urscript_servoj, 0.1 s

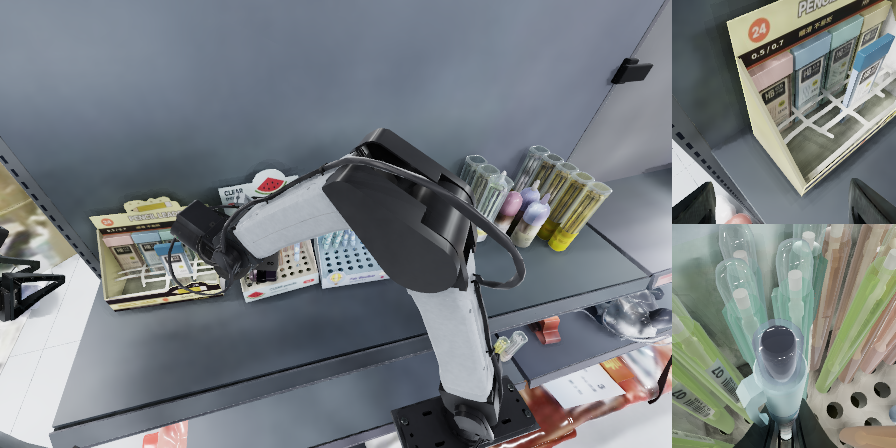R joints 49 114 74 -22 42 57, 377 36 80, 73 -17 -66, -28 -96 -7, 9. L joints 47 103 75 -58 58 85, 335 377 156, 64 -55 -54, -65 -76 1, 67. Camera -83 -4 562, 70 -18 -69, -25 -97 0
servoj([0.8576, 1.9943, 1.2945, -0.3829, 0.7336, 0.9875]) # right
rq_move(231) # right
servoj([0.8139, 1.8043, 1.3087, -1.0055, 1.0077, 1.4749]) # left
rq_move(82) # left

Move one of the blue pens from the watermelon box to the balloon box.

servoj([0.8557, 1.8903, 1.3779, -0.5504, 0.7341, 0.9806]) # right
rq_move(247) # right
rq_move(84) # left
